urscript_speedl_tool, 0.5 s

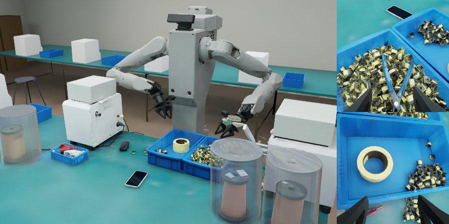R -6 714 1865, 41 73 -55, -58 -26 -77, 59. L 286 735 1641, -78 51 -37, -43 0 90, 51. Camera 923, 0 34 94, 100 0 0

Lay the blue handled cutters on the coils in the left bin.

halt
